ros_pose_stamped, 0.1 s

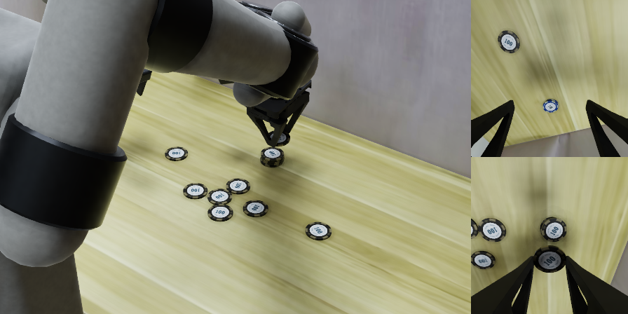R 555 26 70, 11 3 -99, 99 0 11, 39. L 430 273 113, 1 -1 -100, -94 34 -1, 88. Camera -343 -554 768, 66 49 -57, 60 -80 0
right_pose: {position: {x: 0.5550, y: 0.0256, z: 0.0699}, orientation: {x: 0.706, y: 0.706, z: 0.050, w: 0.030}}
right_gripper: {position: 0.0390}
left_pose: {position: {x: 0.4303, y: 0.2731, z: 0.1131}, orientation: {x: -0.574, y: 0.819, z: -0.005, w: 0.001}}
left_gripper: {position: 0.0883}

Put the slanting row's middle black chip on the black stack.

right_pose: {position: {x: 0.5622, y: 0.0378, z: 0.0669}, orientation: {x: 0.706, y: 0.706, z: 0.057, w: 0.030}}
right_gripper: {position: 0.0330}
left_pose: {position: {x: 0.4303, y: 0.2734, z: 0.1132}, orientation: {x: -0.574, y: 0.819, z: -0.005, w: 0.001}}
left_gripper: {position: 0.0897}
